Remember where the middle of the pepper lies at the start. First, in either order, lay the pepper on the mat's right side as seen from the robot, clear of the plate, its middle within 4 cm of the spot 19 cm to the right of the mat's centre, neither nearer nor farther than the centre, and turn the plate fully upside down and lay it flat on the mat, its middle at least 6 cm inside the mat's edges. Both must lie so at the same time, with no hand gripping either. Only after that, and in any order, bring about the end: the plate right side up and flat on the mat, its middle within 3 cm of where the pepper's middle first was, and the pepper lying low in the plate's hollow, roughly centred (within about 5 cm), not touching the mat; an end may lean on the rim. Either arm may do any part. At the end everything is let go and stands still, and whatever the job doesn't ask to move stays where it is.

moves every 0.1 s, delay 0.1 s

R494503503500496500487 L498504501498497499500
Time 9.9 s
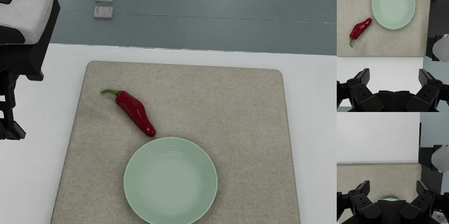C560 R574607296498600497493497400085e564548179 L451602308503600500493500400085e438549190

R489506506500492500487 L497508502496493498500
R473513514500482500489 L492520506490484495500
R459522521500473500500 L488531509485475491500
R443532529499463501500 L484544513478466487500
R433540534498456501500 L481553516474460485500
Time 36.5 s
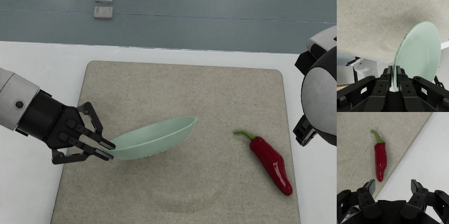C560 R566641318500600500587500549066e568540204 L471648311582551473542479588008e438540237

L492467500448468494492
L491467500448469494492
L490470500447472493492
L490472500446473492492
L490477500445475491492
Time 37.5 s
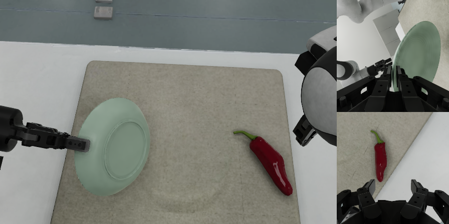C560 R566641318500600500587500549066e568540204 L462636309597518487488591539008e434541240

L494504502466490488492
L496506503476492490492
L499504503486494492492
L500502503492496493492
L500497503495496493492
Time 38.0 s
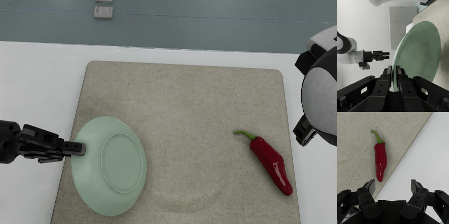C560 R566641318500600500587500549066e568540204 L460640308599509491491600503008e431543247

L500494504497496494492
L500493504497497494492
L500493504497497495492
L500493504497497495492
L500493503498497495492
L500494502498498495492
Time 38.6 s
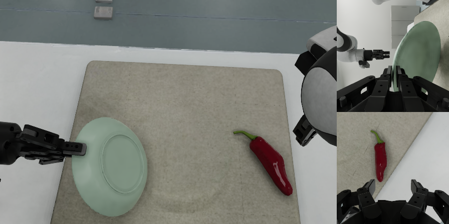C560 R566641318500600500587500549066e568540204 L460640309599507492493600501008e431543248

L500496501499498496492
L501498501
L502500501
L502500500
L502500499
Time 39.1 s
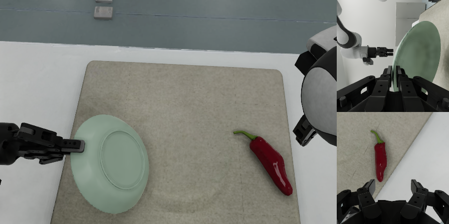C560 R566641318500600500587500549066e568540204 L460639310600503495497600499008e430544249

hold
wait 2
L496502500
L492505500
L488507500
L485510501
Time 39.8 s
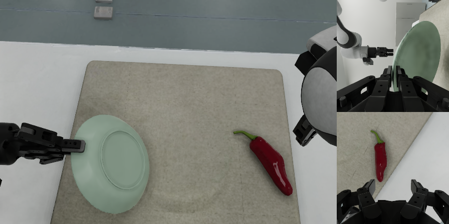C560 R566641318500600500587500549066e568540204 L460639310600503495497600499008e430544249

L487509500
L490507500
L493505500502503501492
L494503499502503501492
L494503499502503501492
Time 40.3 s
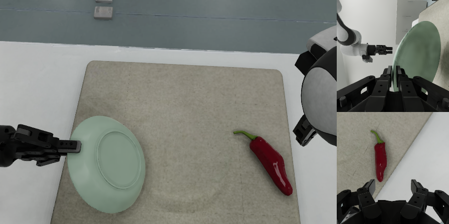C560 R566641318500600500587500549066e568540204 L458641310600502497498600498008e429544251

L495502498502503501492
L495503498502503501492
L496503497501503501492
L498503498
L500502498
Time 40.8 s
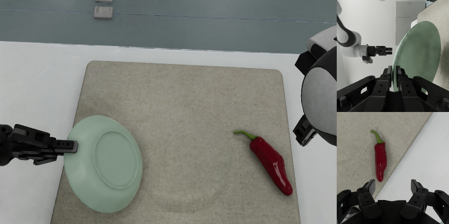C560 R566641318500600500587500549066e569540204 L456641310600503496497600499008e428545252

L502501499
L503500499
L502499499
hold
hold
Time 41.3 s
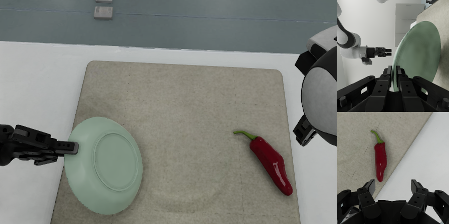C560 R566641318500600500587500549066e569540204 L456642310600503494497600499008e428545253

hold
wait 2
L495496500500500502540
L489493500500500503540
L481498501501500505540
L476504502500500507540
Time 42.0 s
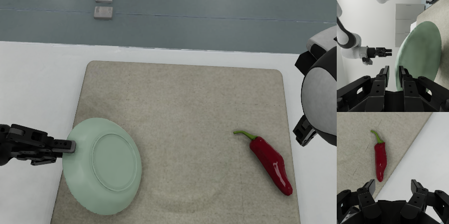C560 R566641318500600500587500549066e569540204 L456641310600503494497600500019e428545253

L472515502500499509529
L470524502500499510516
L470537504500498511500
L470547505500498511500
L474555505500499511500
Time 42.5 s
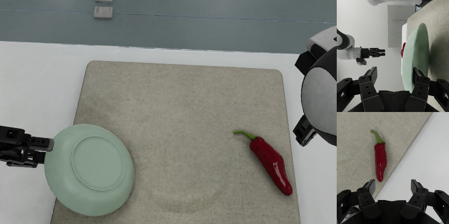C560 R566641318500600500587500549066e569540204 L446645309599513494487599501060e426546253

L476559505499500511500
L481558505499500510500
L485556504500500510500
L489550503500500509500
L492544503500500508500
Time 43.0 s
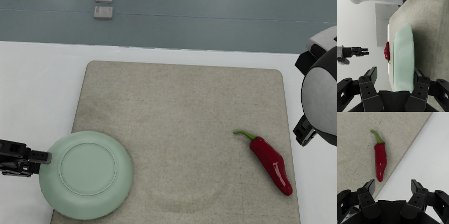C560 R566641318500600500587500549066e569540204 L440662310597523494477597501060e423550262

L495538504500500507500e500512522
L497535505501501507500e502512521
L498530506501500505500
L499527507501499504500
L499521507500498503500
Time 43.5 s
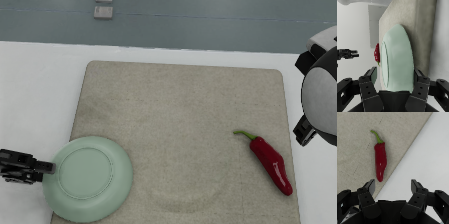C560 R566641318500600500587500549066e569540204 L439672309596528493472596502060e423553268

L499517508500498503500
L499514508501497503500
L499513509501497503500
L499513508501497503500
L499513508501497503500
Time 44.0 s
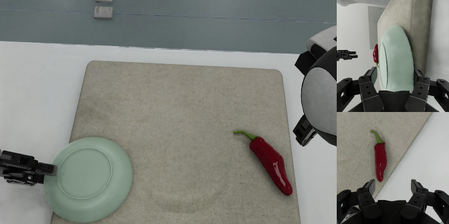C560 R566641318500600500587500549066e569540204 L439674309595529492471596501060e423555270

L500511507500498502500
L500508504
L500505502
L500502502
hold
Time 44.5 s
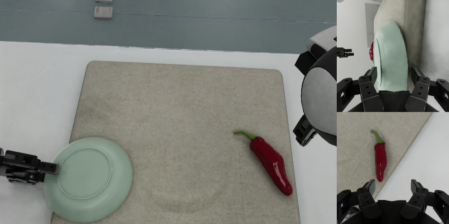C560 R566641318500600500587500549066e569540204 L439677311595531494469595501060e423556271

hold
hold
hold
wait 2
L499496499500500500490
L497492498500500500490
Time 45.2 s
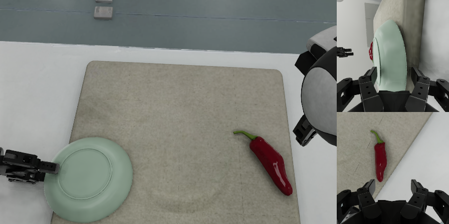C560 R566641318500600500587500549066e569540204 L438677311595531494469595501060e423556272

L496486498500500499490
L496480497500500497500
L498467497500500494500
L499457496499499492500
L503447495499499490500
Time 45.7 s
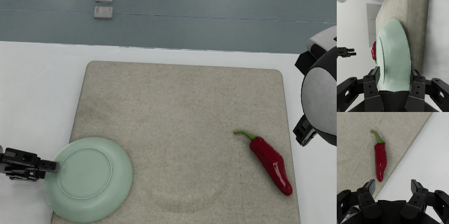C560 R566641318500600500587500549066e569540204 L438675312596528494472596502050e423555271

L507439494498499489500
L514436493498500488500
L519436492497500488500
L523440491497500488500
L527445490497499489500
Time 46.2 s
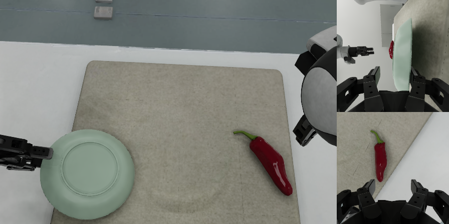C560 R566641318500600500587500549066e569540204 L441657312599515493485599503050e424551265

L528452491497499490500
L528457491497499491500
L521468491497499493500
L515478492497499496500
L509485492497499497500
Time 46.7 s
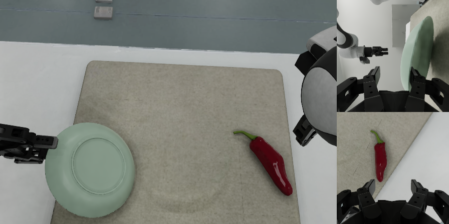C560 R566641318500600500587500549066e569540204 L448645312600506493494600502050e426548259

L507488493497499498500
L506488494497499498500
L506488494497499498500
L505489494
L503491496
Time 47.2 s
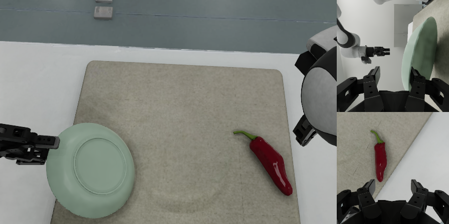C560 R566641318500600500587500549066e569540204 L450643311600504494496600500050e426547257

L501494498
L499497500
L498500501
L497501501
L497502501
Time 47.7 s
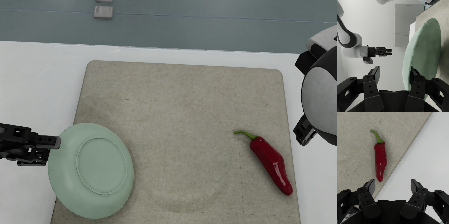C560 R566641318500600500587500549066e569540204 L451641309600503494497600499050e427546254

L497502501
L497502501
L497502501
L498502501
L498502501
L498502501
L499502501
L499502501
L499502501
L499502501
L499502501
L499502501
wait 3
L501500500501500500460
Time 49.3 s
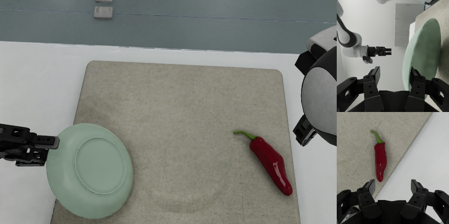C560 R566641318500600500587500549066e569540204 L450642310600503494496600499050e427546255

L501499500501500500460
L501499500501500500460
L501499500501500500465
L501494500501500500481
L501489500501500500490
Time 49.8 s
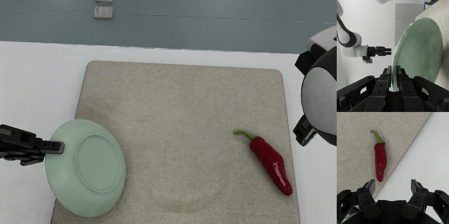C560 R566641318500600500587500549066e569540204 L450642310600504495496600499009e427546255

L501484499501501500493
L502479498501501499493
L503480497500500499493
L503482496
L503484496
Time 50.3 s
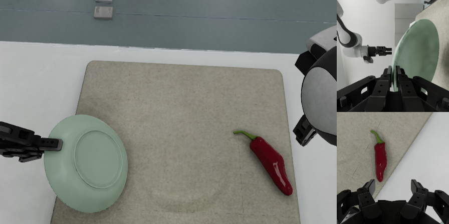C560 R566641318500600500587500549066e569540204 L450640311600504494496600500007e427546254

L503486496
L504487495
L504487495
L503488496
L503491496
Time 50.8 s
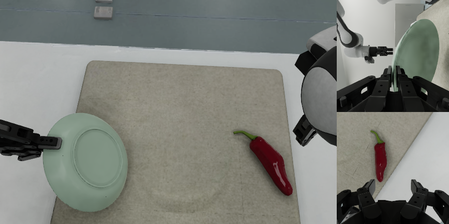C560 R566641318500600500587500549066e569540204 L450639311600504494496600500007e427545253

L503495496
L502499497
L501502498
L500503500
L499503501
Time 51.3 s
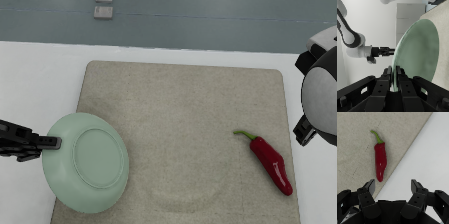C560 R566641318500600500587500549066e569540204 L451636309600503495497600499007e428544250

L499503502
L499503502
L499503502
L499503502
L499503502
L499503502
L499503502
L499502502
L499502502
L499501501
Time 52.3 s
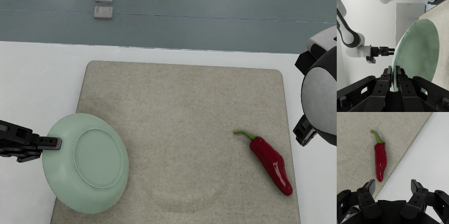C560 R566641318500600500587500549066e569540204 L450636309600503495497600499007e428544250

L499501501
hold
L500501504505501501493
L500500506510502502493
L502499511522504504493
L504498516531506506493
L506497521542509508493
L507495525550511509493
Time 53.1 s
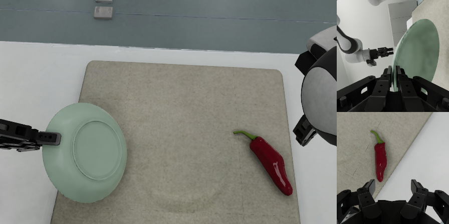C560 R566641318500600500587500549066e569540204 L450636313599508494494598521007e428544250

L508496527555514510493
L508497528557515510493
L507502527557517510493
L506506525557519509493
L505513524556522509493
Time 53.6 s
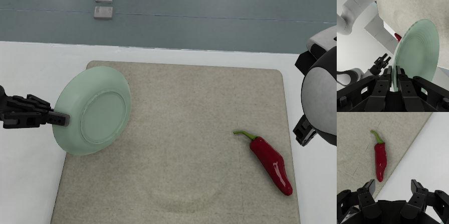C560 R566641318500600500587500549066e569540204 L452637324597524489494561579007e431544252

L504519523556524509493
L503526523555526509493
L502531524554528509493
L502534524552531508493
L501535525551533508493
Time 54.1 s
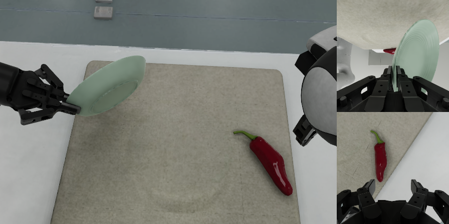C560 R566641318500600500587500549066e569540204 L454644334591540487517494598007e433545256

L501534526550534508493
L501533527550535508493
L501532527549537507493
L500531527548539507493
L500531527547540507493
